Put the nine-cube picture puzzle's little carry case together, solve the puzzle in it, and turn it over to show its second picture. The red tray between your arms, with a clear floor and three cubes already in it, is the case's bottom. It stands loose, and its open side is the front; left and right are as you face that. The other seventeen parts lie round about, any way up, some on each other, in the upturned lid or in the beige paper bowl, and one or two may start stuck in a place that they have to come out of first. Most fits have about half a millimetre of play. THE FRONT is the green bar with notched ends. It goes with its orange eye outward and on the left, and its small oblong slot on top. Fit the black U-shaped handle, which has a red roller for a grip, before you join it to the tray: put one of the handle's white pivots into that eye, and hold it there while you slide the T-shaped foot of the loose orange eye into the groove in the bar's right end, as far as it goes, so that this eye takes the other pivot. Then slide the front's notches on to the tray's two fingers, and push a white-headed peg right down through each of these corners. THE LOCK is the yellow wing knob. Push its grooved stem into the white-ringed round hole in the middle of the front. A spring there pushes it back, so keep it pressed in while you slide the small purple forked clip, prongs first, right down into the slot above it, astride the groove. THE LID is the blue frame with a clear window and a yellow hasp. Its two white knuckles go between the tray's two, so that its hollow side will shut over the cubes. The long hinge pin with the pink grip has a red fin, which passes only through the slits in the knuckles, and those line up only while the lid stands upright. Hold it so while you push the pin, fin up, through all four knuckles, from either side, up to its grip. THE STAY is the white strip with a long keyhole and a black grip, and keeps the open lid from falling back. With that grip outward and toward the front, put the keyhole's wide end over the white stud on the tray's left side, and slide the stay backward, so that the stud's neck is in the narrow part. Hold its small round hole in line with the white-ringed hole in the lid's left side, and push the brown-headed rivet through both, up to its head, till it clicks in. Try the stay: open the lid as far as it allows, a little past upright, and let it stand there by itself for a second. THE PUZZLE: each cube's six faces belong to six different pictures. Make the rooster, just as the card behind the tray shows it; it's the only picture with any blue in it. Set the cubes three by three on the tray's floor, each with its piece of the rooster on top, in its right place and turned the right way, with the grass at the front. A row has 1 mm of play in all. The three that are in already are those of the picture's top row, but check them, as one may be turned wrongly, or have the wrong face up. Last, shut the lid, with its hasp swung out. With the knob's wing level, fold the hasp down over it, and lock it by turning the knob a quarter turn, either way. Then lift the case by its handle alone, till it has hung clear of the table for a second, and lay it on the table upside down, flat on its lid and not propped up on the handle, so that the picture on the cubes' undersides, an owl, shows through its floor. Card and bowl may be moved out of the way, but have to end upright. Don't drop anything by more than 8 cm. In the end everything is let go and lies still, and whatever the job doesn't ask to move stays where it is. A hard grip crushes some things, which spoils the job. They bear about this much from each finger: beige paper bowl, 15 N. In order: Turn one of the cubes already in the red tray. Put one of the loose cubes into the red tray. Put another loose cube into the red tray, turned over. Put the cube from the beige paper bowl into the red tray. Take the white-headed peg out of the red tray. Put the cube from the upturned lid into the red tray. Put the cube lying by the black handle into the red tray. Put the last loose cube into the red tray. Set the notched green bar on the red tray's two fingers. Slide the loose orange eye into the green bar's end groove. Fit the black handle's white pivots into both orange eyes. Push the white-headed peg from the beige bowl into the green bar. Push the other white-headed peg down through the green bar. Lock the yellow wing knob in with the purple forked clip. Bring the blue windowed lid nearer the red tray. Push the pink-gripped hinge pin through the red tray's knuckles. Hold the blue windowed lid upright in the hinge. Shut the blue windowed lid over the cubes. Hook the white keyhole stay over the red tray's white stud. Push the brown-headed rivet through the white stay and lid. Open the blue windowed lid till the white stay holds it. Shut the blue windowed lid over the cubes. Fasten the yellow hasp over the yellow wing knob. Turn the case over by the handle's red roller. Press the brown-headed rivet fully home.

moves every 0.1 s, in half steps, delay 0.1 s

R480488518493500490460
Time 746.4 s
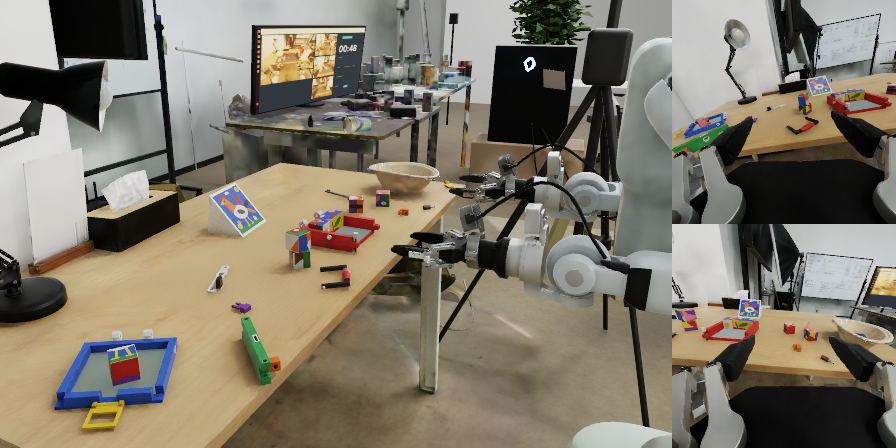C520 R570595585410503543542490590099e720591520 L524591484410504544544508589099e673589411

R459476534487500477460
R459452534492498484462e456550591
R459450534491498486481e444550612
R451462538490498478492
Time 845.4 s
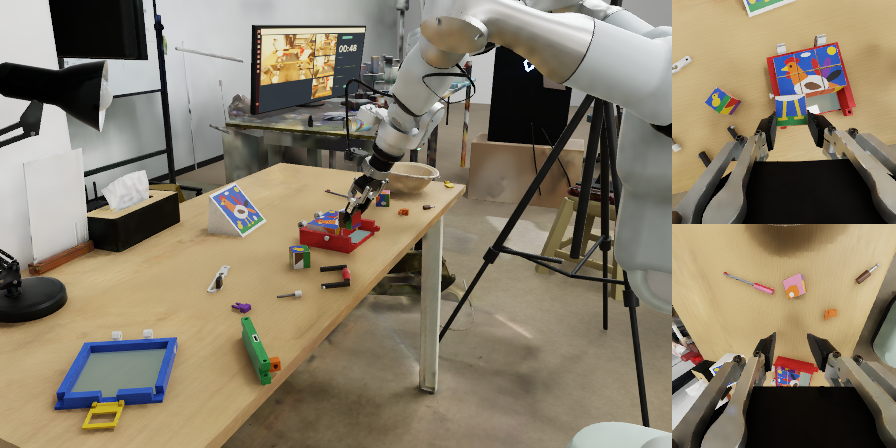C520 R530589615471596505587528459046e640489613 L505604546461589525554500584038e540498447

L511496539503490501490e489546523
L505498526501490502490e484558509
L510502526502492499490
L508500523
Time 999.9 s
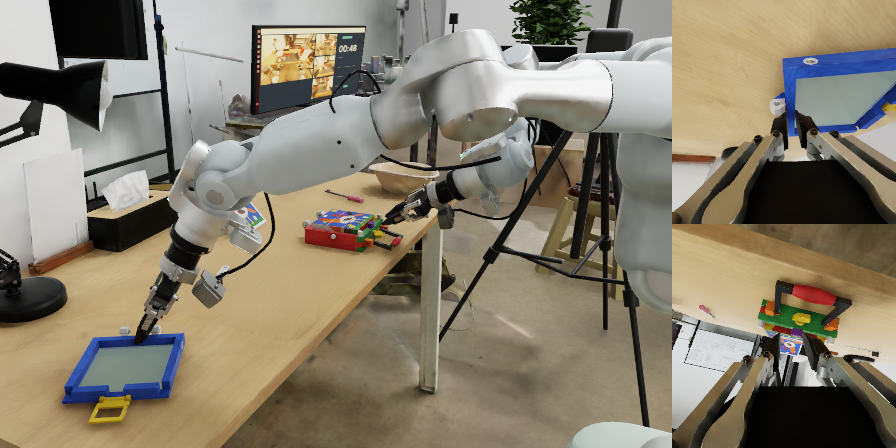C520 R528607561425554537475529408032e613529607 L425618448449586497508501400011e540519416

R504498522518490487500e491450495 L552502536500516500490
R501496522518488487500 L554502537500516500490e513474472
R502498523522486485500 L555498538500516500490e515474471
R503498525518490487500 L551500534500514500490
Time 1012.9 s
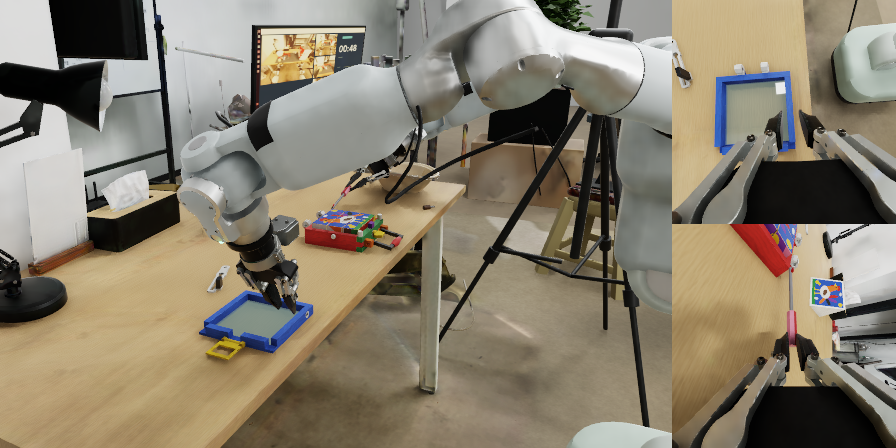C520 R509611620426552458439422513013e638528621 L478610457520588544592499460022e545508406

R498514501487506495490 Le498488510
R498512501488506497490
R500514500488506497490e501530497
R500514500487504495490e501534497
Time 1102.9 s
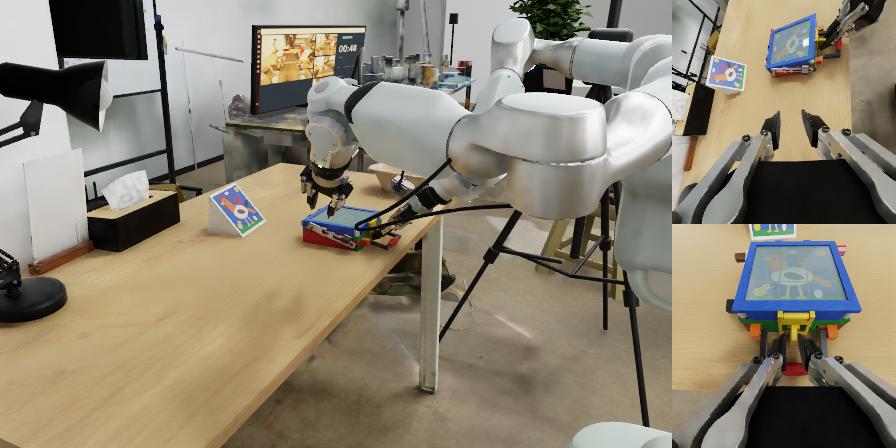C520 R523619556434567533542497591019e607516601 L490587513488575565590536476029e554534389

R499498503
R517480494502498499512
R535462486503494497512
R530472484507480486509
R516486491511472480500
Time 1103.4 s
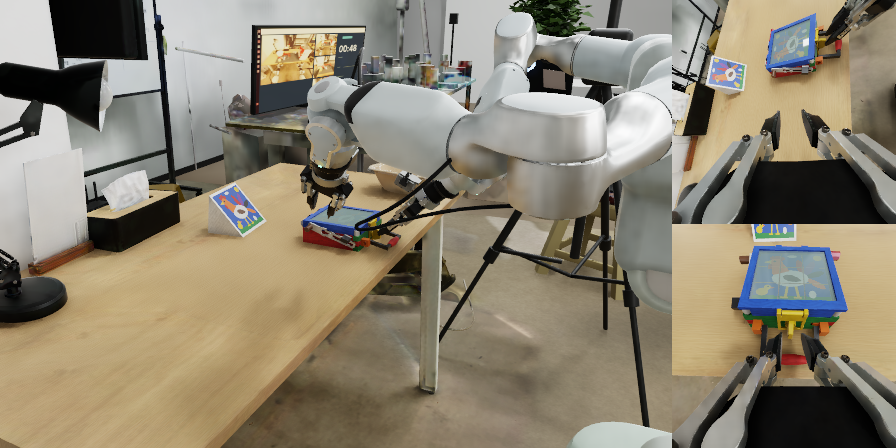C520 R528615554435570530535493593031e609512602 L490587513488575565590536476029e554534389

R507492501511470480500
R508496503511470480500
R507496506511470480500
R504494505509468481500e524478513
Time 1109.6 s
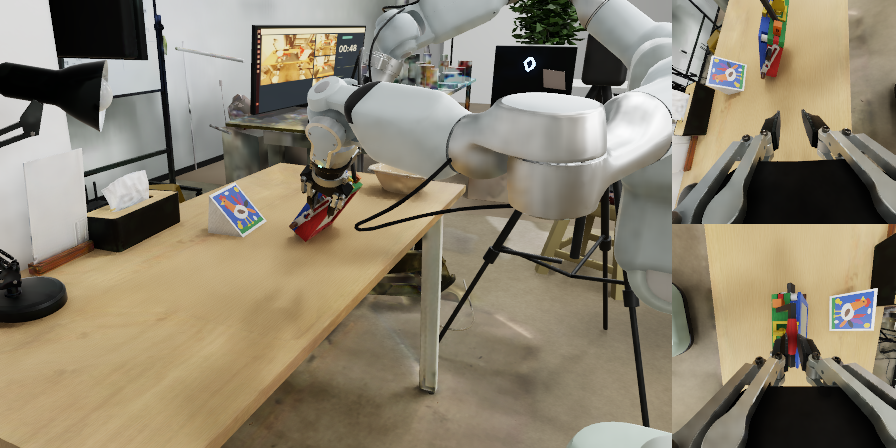C520 R504578567461592490414468539015e615474587 L490587513488575565590536476029e554534389

R450468521
R457472517500500504490
R450474521501502506490e481522498
R443474524503500505490
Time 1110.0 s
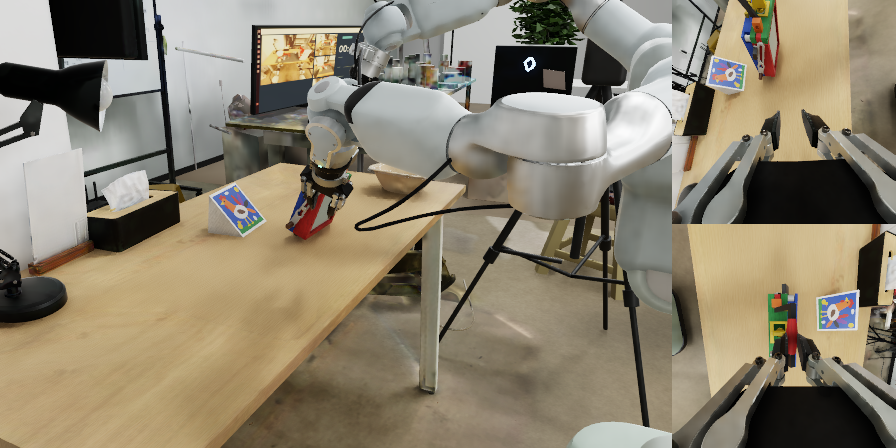C520 R496574571460591490414466539015e611478586 L490587513488575565590536476029e554534389

R453478517
R455480516
R451484518e468538493
R448482522e465544492
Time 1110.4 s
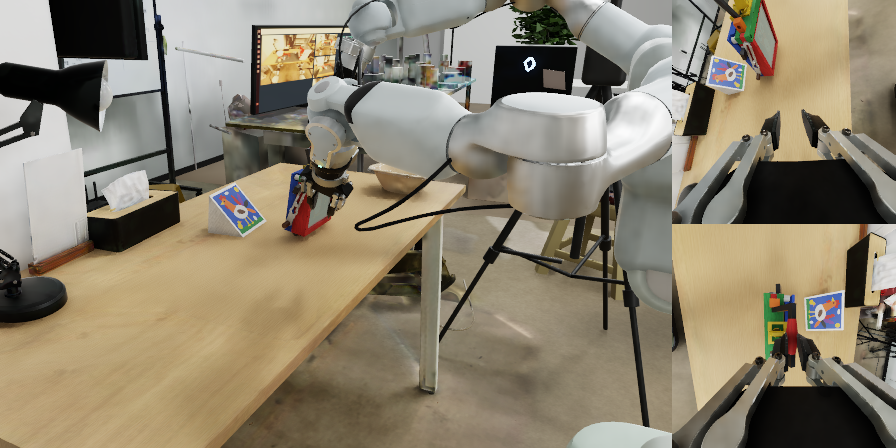C520 R487571576459591491414465538015e605483584 L490587513488575565590536476029e554534389

R451480518
R473474508
R494464501
R510458493
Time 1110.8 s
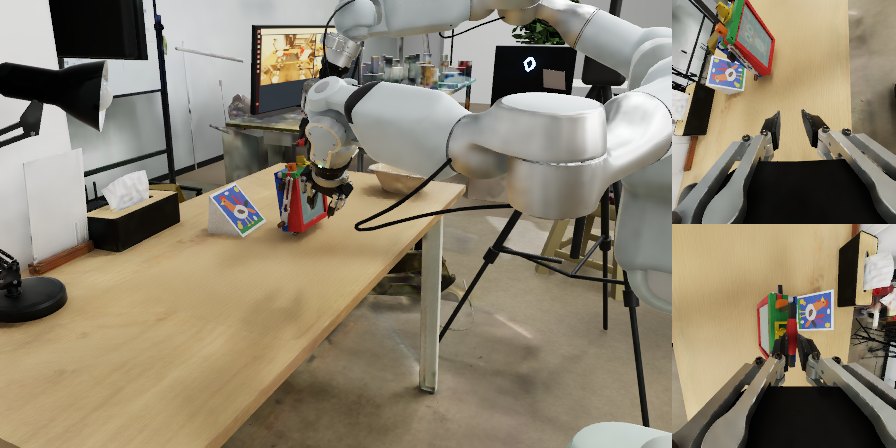C520 R482569578459591491414466538015e602488583 L490587513488575565590536476029e554534389

R518452492e528478522
R532462488e541476536
R542470476
R548476469
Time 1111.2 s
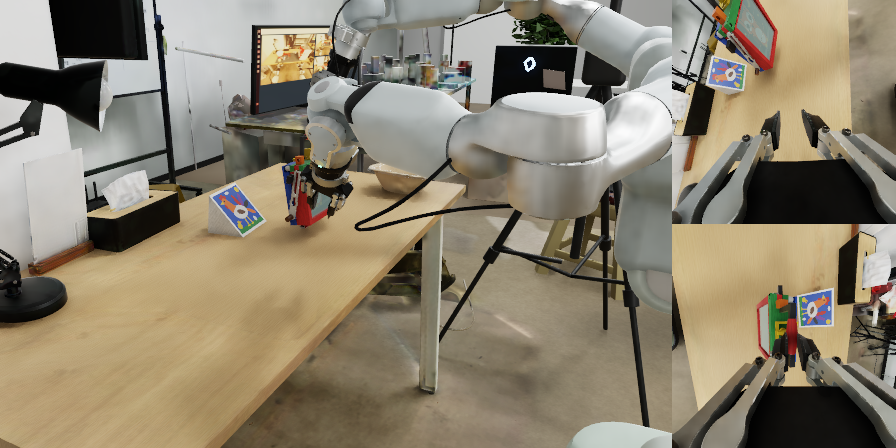C520 R489565577459591492415465539015e608484588 L490587513488575565590536476029e554534389

R547476472
R547478474
R547478474
R549476473
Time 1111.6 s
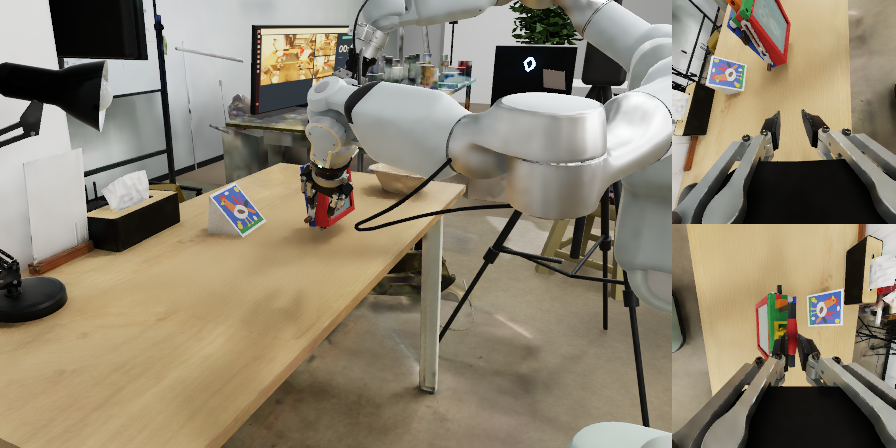C520 R498564574459591491415465539015e615479592 L490587513488575565590536476029e554534389

R547478474
R547480472
R547484472
R547484474
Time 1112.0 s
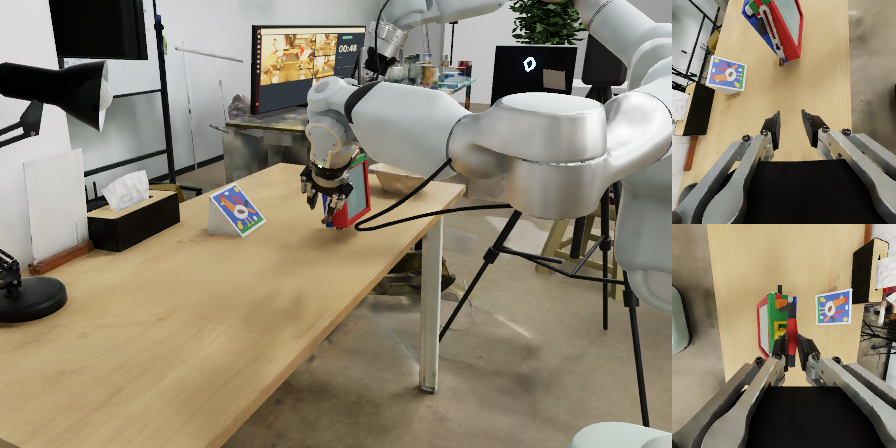C520 R510564570459591491415465539015e625475596 L490587513488575565590536476029e554534389

R547484474e544464500
R547484474e543460493
R548486480
R531490490
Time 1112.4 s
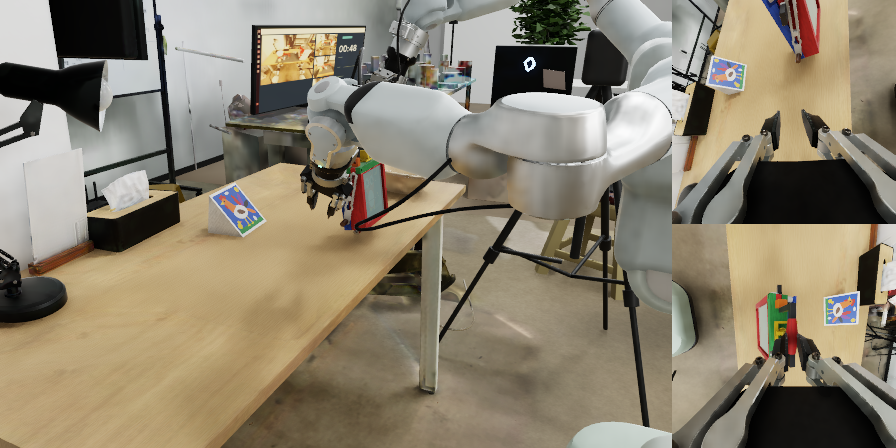C520 R520563565459591491415465539015e632470597 L490587513488575565590536476029e554534389

R524490489
R523488487e524466480
R525486488e525458473
R517486494
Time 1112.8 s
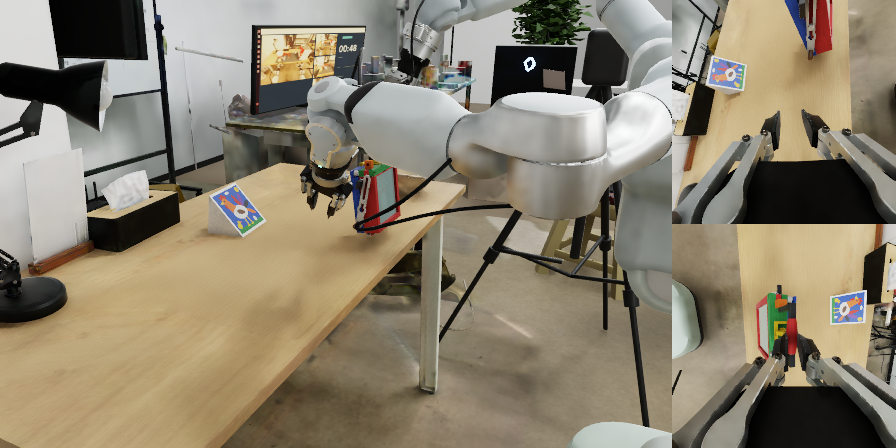C520 R526563563459591490415465539015e637467597 L490587513488575565590536476029e554534389

R514492496
R510492493e511476480
R508490494e512470473
R503488497
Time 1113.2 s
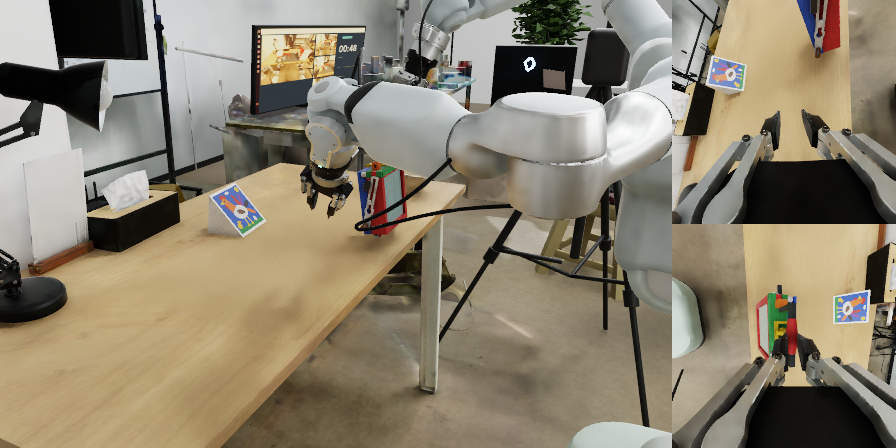C520 R529564562459591490415465539015e639463594 L490587513488575565590536476029e554534389

R505494497
R506496495
R506494495e506476475
R501490497e504476474
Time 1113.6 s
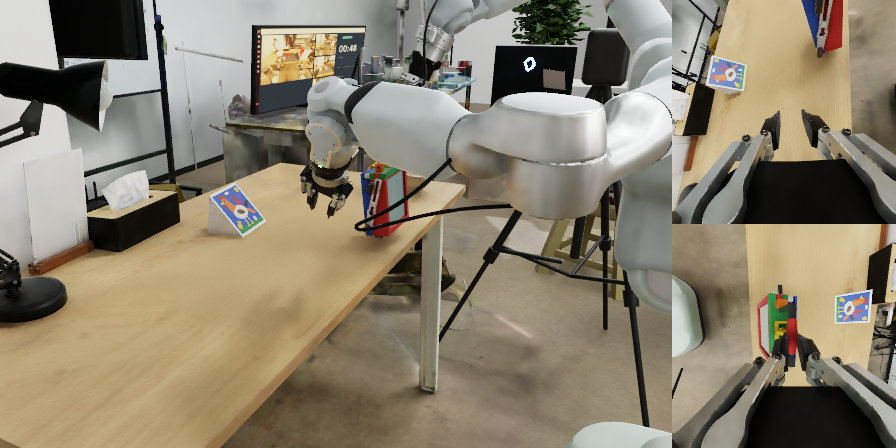C520 R531565561459591490414465539015e640461593 L490587513488575565590536476029e554534389

R496488500
R494488501
R493488499
R493488499
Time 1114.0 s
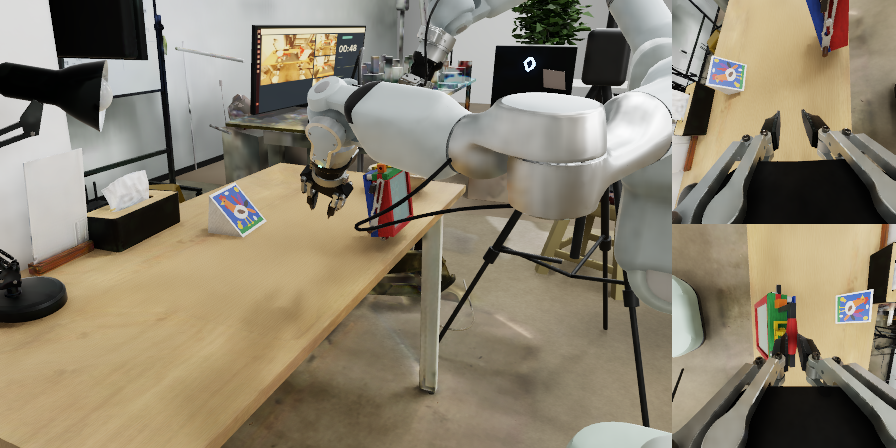C520 R531565561459591491414465539015e640459590 L490587513488575565590536476029e554534389

R493488499
R496490500
R497494499
R497496499
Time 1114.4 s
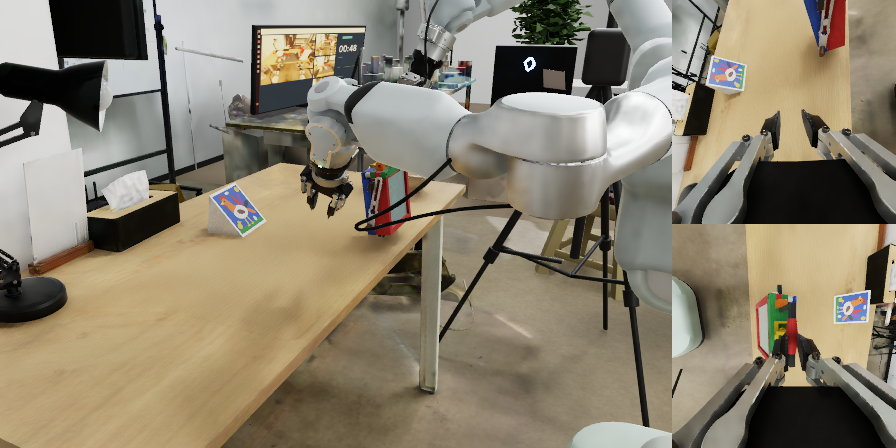C520 R531564561458590491415465538015e640459590 L490587513488575565590536476029e554534389

hold
hold
hold
hold
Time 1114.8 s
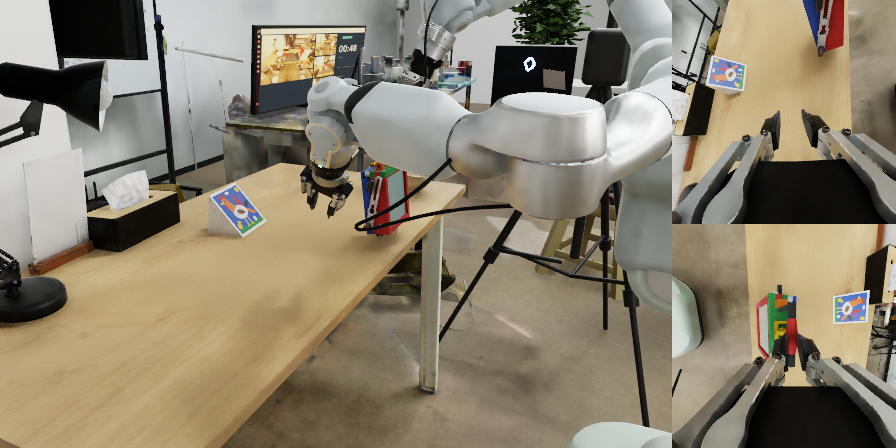C520 R530564561458590491415464538015e640459590 L490587513488575565590536476029e554534389

hold
hold
hold
hold
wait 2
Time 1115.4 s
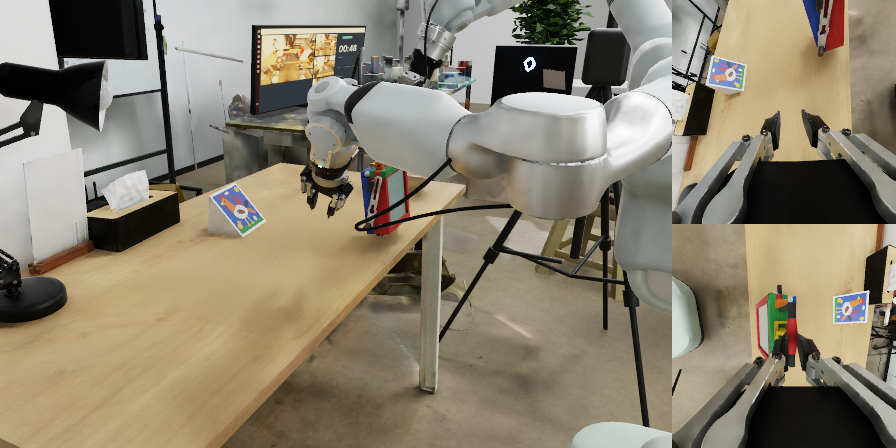C520 R530564561458590491415464538015e640459590 L490587513488575565590536476029e554534389

hold
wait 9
R498508501
R496518502
R497524503
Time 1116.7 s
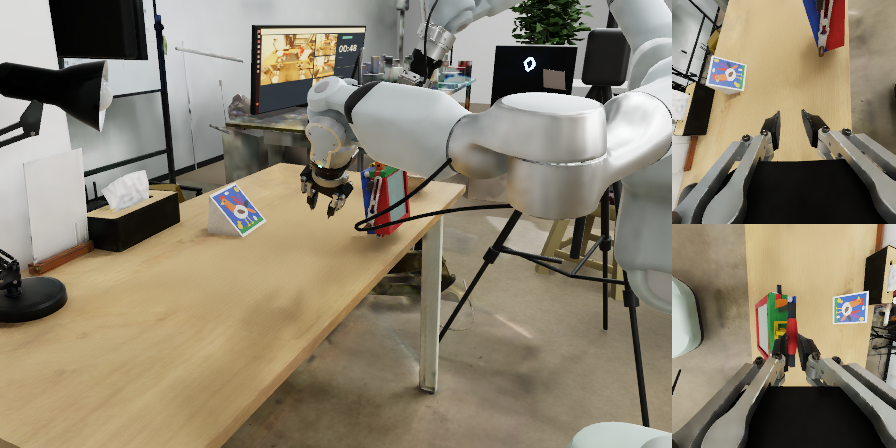C520 R530565561458590491415464538015e640459589 L490587513488575565590536476029e554534389

R497526503e483496486
R491524509e478496481
R485522516
R475514522
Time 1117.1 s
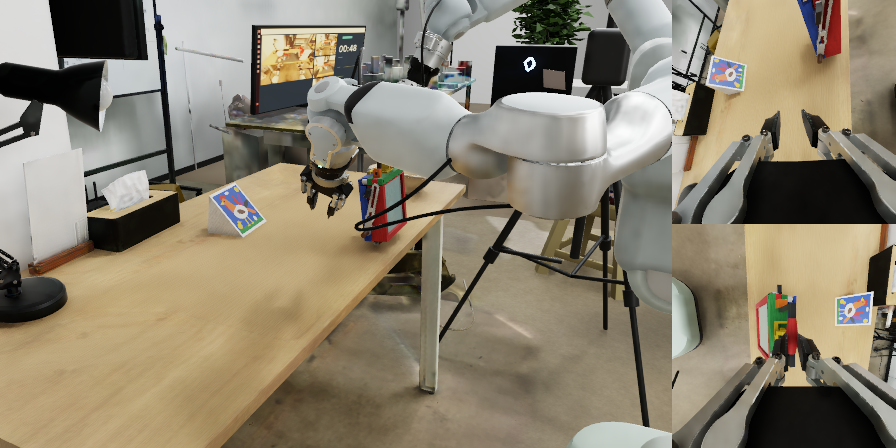C520 R528569562458590490415464538015e636459588 L490587513488575565590536476029e554534389

R470512520499502498490
R466510522
R465512525
R462516526
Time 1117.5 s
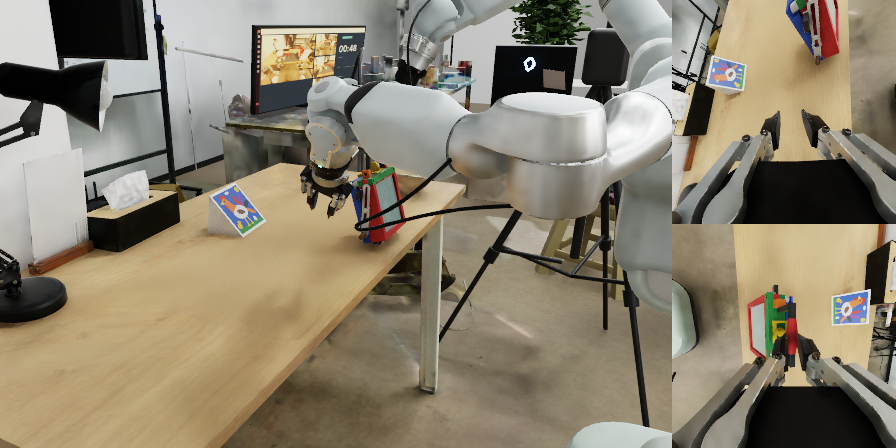C520 R521570565458590490415465539015e631462587 L490587513488575565590536476029e554534389

R456520529
R454526530
R454528530
R457532531e458546515
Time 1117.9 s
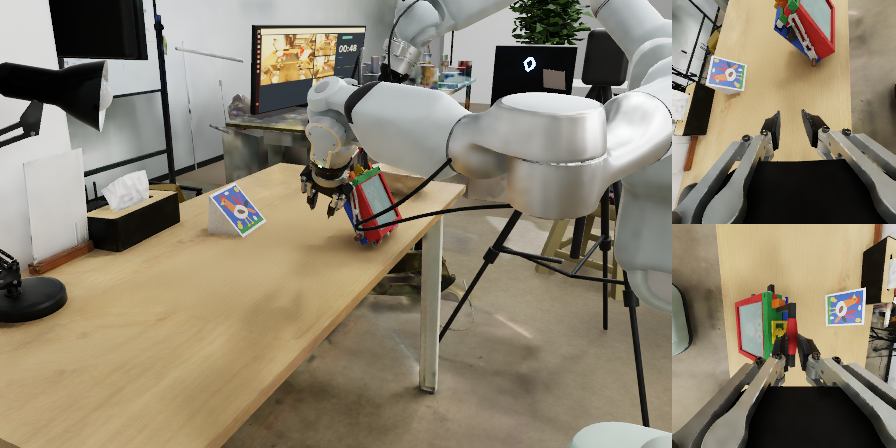C520 R511573569458590490415464539015e623467587 L490587513488575565590536476029e554534389

R457536531e458552519
R458542528498502496490
R459546526
R461550525
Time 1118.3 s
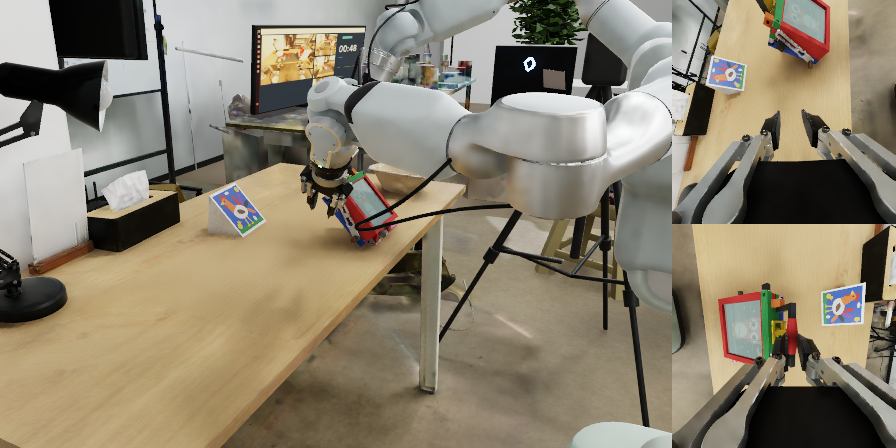C520 R502579574458590490415465539015e615476589 L490587513488575565590536476029e554534389

R462554526e461560511
R463560526e463566515
R466562522
R475556518
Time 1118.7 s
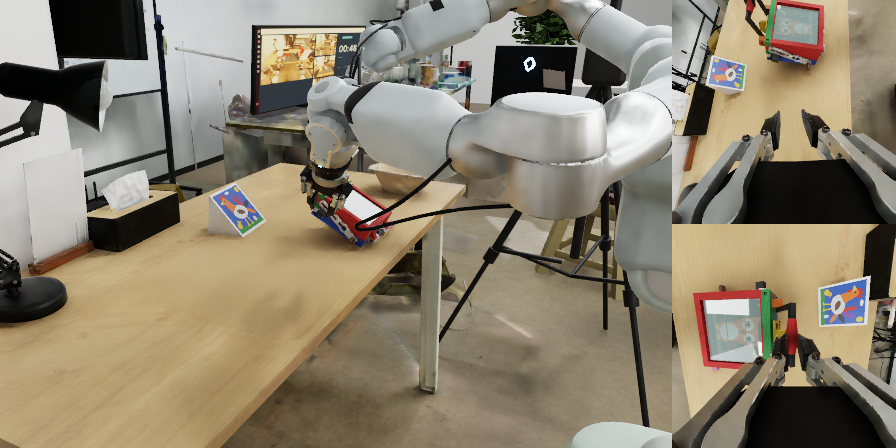C520 R493588579458590490415465539015e608486589 L490587513488575565590536476029e554534389

R484550512
R488548512
R490548511e484548509
R493544510e489546514
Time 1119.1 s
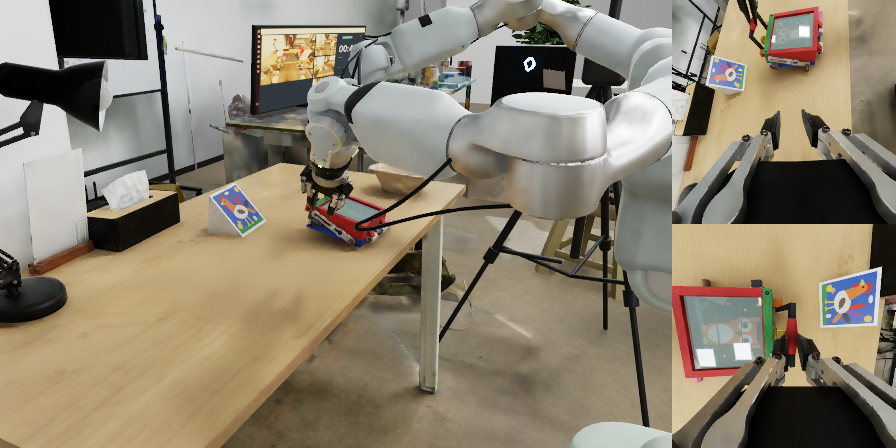C520 R489596580458590490414465538015e603493589 L490587513488575565590536476029e554534389

R499536507
R499532507
R497532508
R485538511
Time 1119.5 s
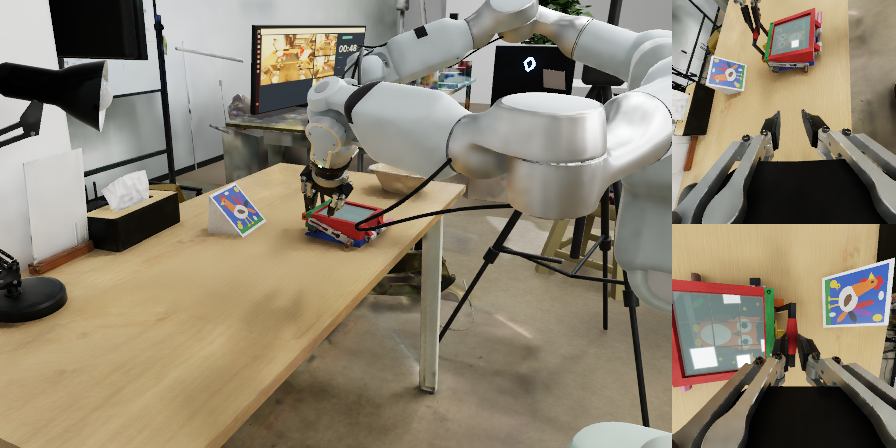C520 R488600582458590490415465539015e601499590 L490587513488575565590536476029e554534389

R474542516
R475544518e473564490
R485546516500500496490e480560496
R493544510
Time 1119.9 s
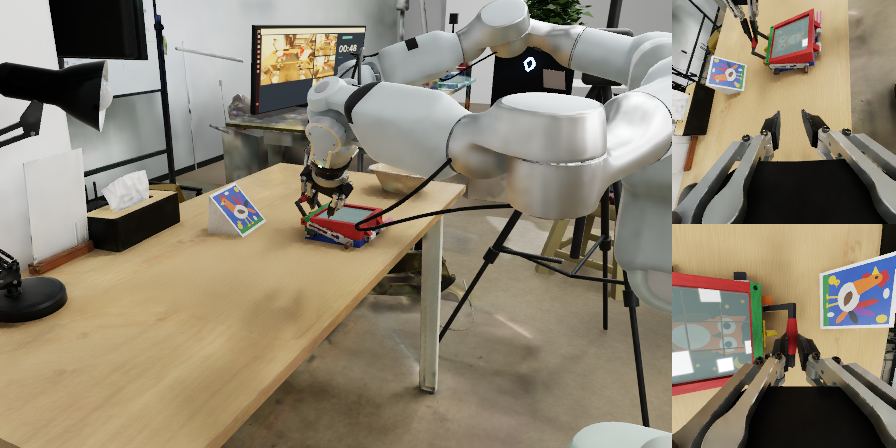C520 R481606584458590489415465538015e597507587 L490587513488575565590536476029e554534389

R499538507
R505536502
R509536500
R511536499
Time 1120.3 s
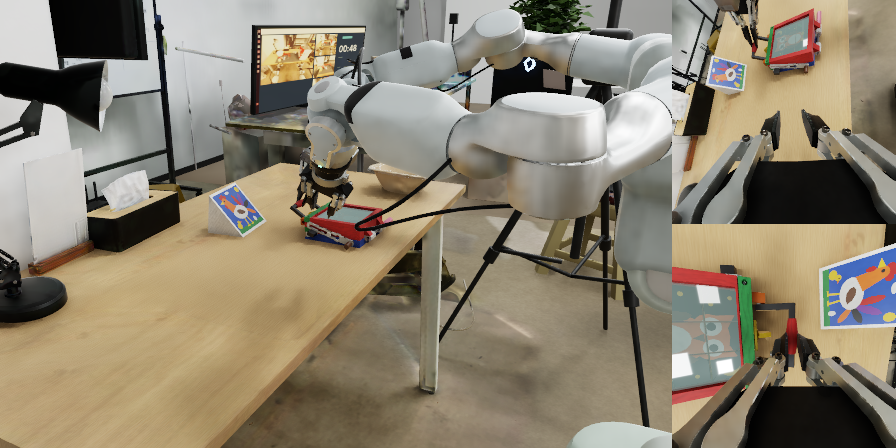C520 R479609586458590489415465539015e595513586 L490587513488575565590536476029e554534389

R511538499
R513540499e500532504
R513540499e500532504
R516534497497502495490
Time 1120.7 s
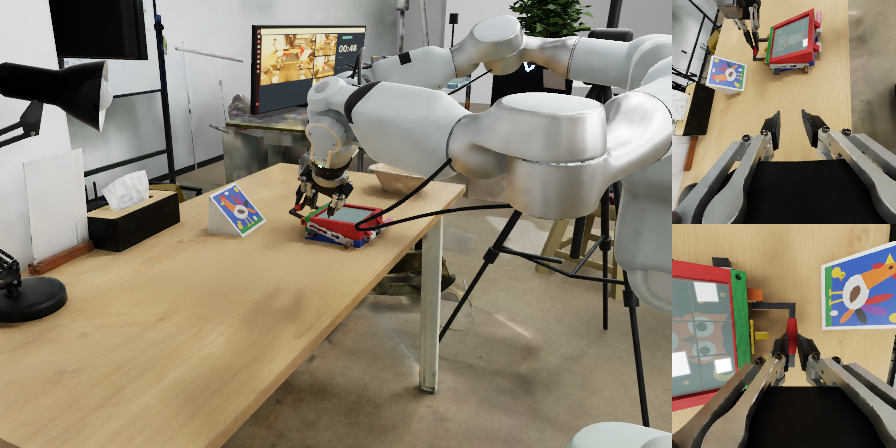C520 R478612586458590490415464539015e594516586 L490587513488575565590536476029e554534389

R516528497
R516524497
R516524497
R516524497
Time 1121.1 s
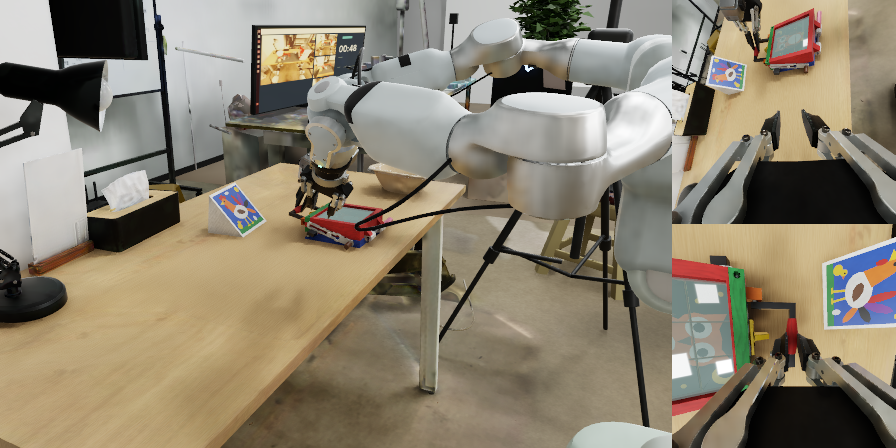C520 R478613586458590490415465539015e594517586 L490587513488575565590536476029e554534389

R516524497
R514520496
R512514497
R506508499
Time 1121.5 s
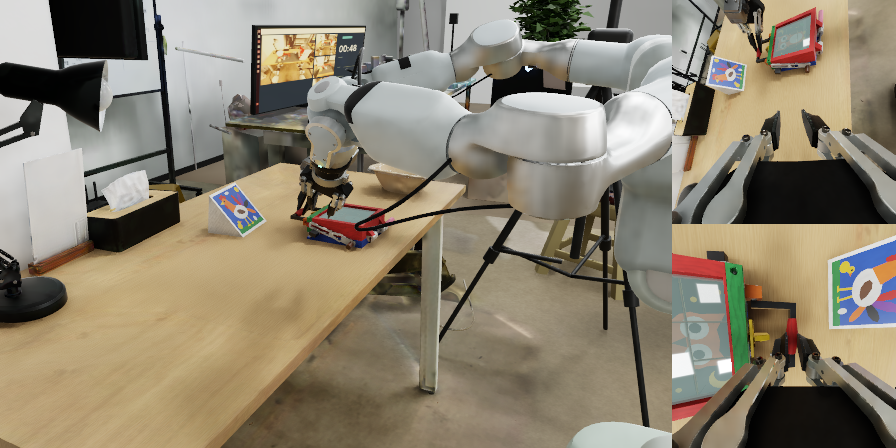C520 R480615586459591490414466539015e594518586 L490587513488575565590536476029e554534389

hold
hold
hold
hold
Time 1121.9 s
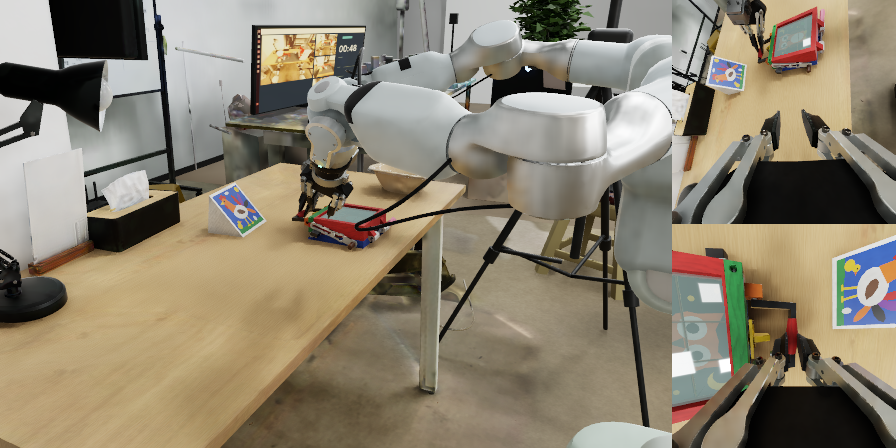C520 R480616585460591490414467539015e594518586 L490587513488575565590536476029e554534389

R498498501500500500514
R498498501500500500511
R497498499500500500509
R497496497
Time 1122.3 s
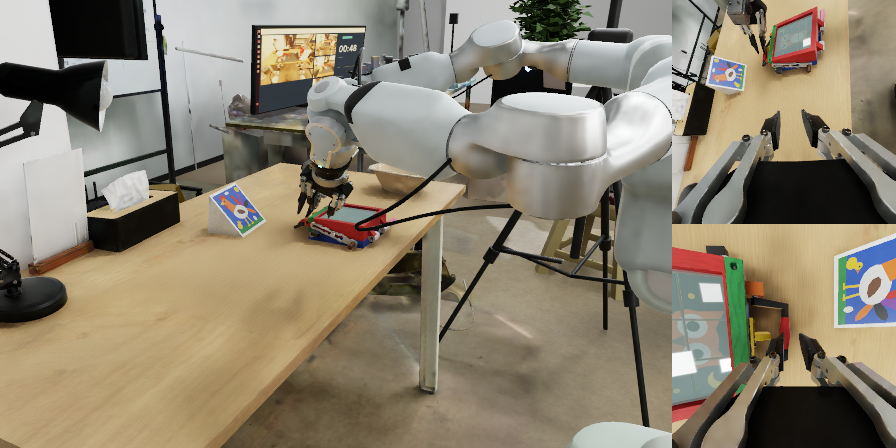C520 R481616586461591489414467539025e594518586 L490587513488575565590536476029e554534389

R497498499
hold
hold
R510472502
R521446503
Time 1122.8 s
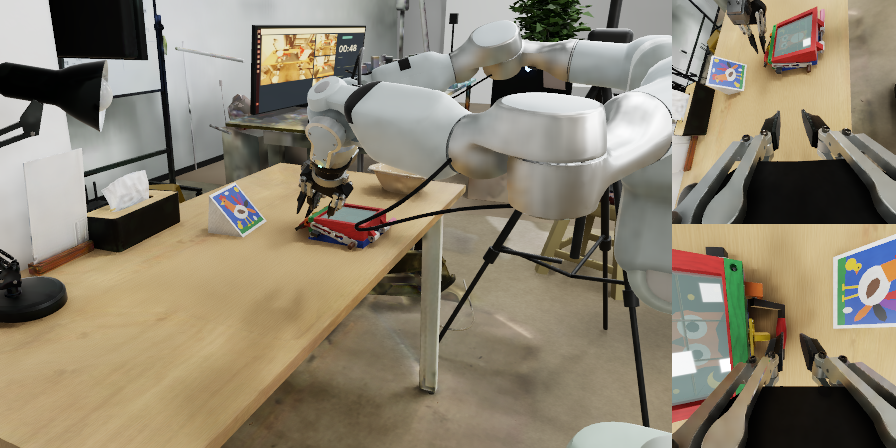C520 R482615585461591489414468539025e596515588 L490587513488575565590536476029e554534389

R533426509
R539424504
R544422500e553450548
R544420500e556454545
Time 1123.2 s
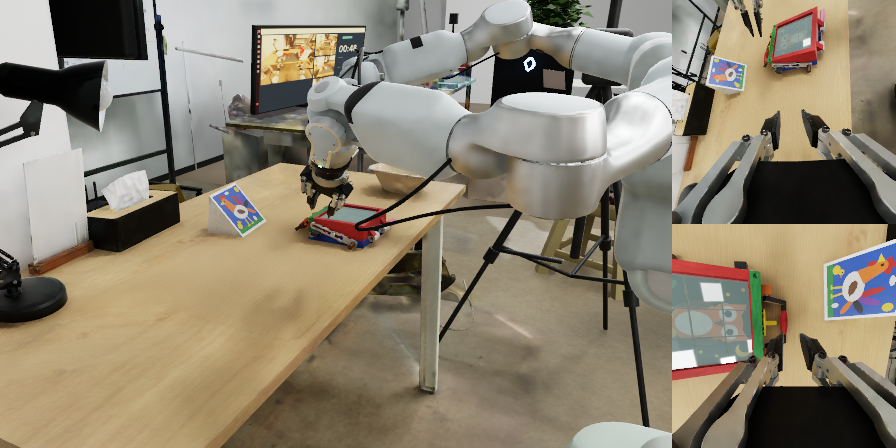C520 R489600588461591491414467539025e602506594 L490587513488575565590536476029e554534389

R526452495
R508484494
R505502496
hold
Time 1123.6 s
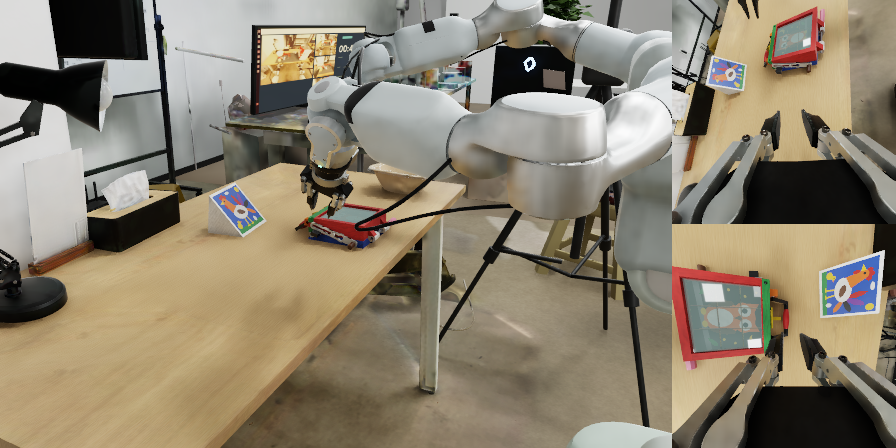C520 R492594587460591489414467539025e607501598 L490587513488575565590536476029e554534389

hold
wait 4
L509520520500500491471
L518540540500500485471
L519546537499502483481
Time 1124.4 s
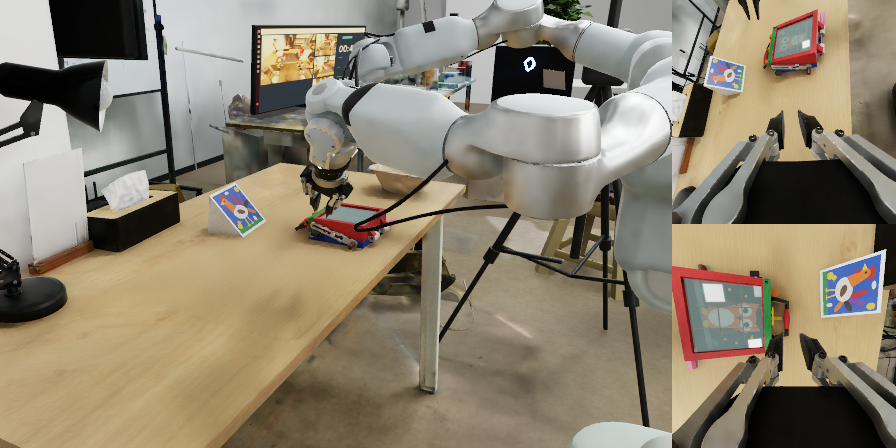C520 R492594587460591489414467539025e608501598 L492590517492575566592531476000e552535392

L516548535501502482500
L517550541501500482500
L519548537499500483500
L517546536501500482500
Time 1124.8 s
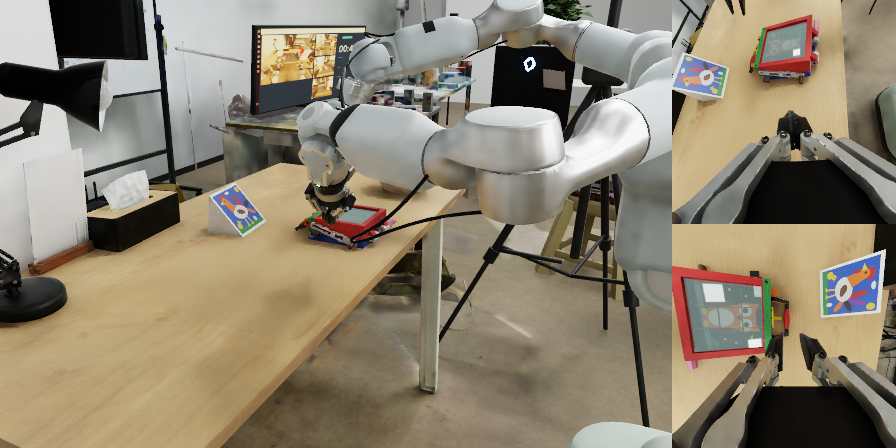C520 R492594587460591489414467539025e608501598 L496599526502575566595520475000e548540400

L516550539501500482500
L517548536500502485500
L517546536501502482500
L515546537501500482500
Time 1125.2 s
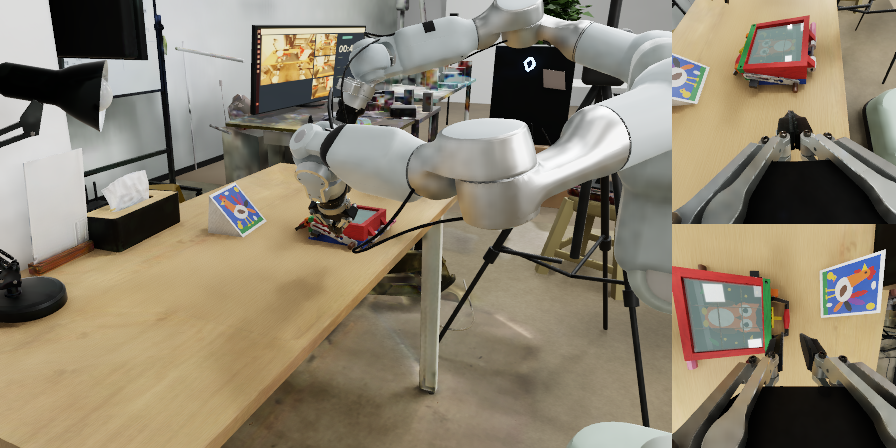C520 R492594587460591489414467539025e608501598 L499608534511574567596509474000e545544408

L516548535500500485500
L508528518500500491500e498524525
L504522514499500494500e500522520
L504518518
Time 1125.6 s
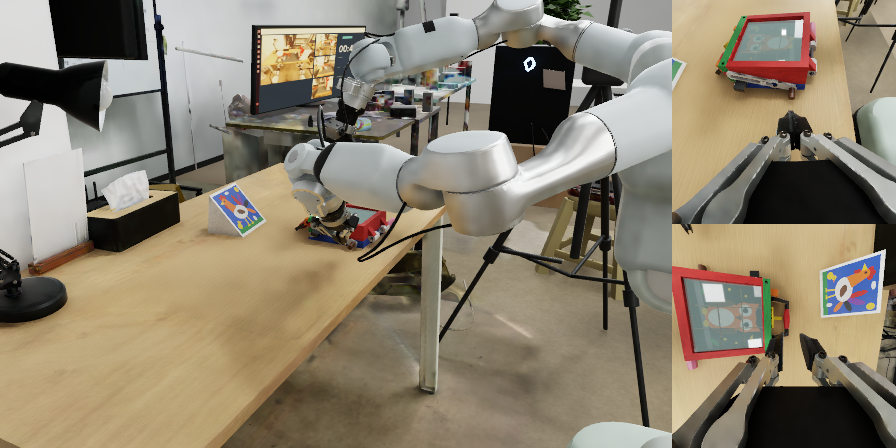C520 R492594587460591489414467539025e608501598 L501615539517573567596501474000e543549415

L509520520500500496500
L505518515
L502510508501500497500
L502508508
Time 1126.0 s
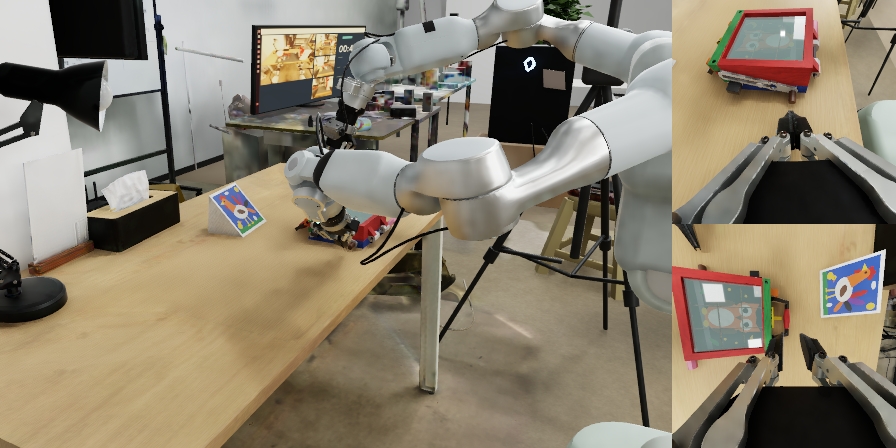C520 R492594587460591489414467539025e608501598 L503618543519572567596499473000e543551418

L502510508
L505512511
L504512509
L504512509
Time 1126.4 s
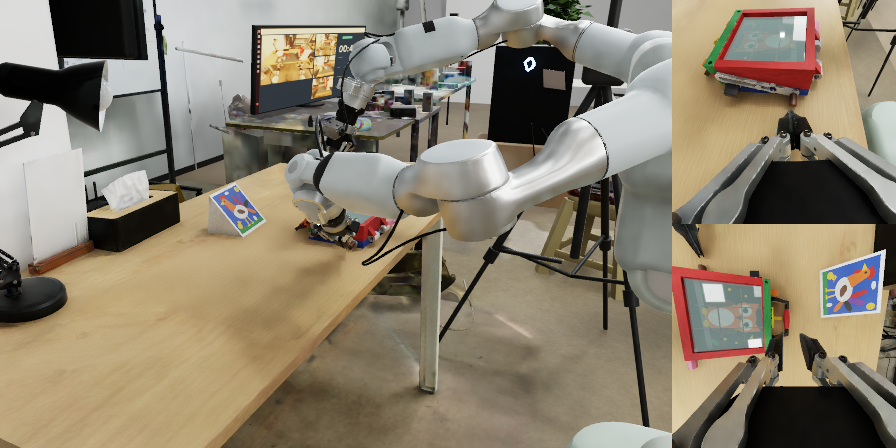C520 R492594587460591489414467539025e608501598 L503619545519572567596499473000e543552419

L503508505
L501506502
L499504498
hold
